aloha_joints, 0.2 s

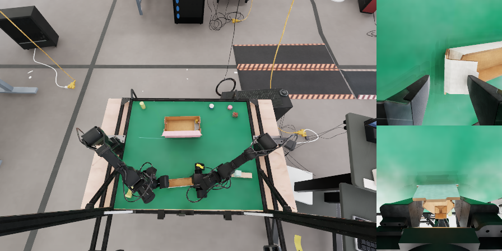R joints 32 118 61 9 19 21, -204 -19 11, -5 71 -70, -100 -6 2, 45. L joints -46 104 57 -23 -25 -137, -222 147 38, 6 -54 -84, 9 -84 54, 37. Camera -302 -5 1027, 41 1 -91, 1 -100 -1
[-0.797, 1.815, 1.002, -0.400, -0.441, -2.399, 0.46, 0.561, 2.068, 1.071, 0.154, 0.328, 0.373, 0.57]

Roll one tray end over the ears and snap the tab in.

[-0.778, 1.846, 0.998, -0.327, -0.467, -2.366, 0.52, 0.561, 2.068, 1.071, 0.154, 0.328, 0.373, 0.50]
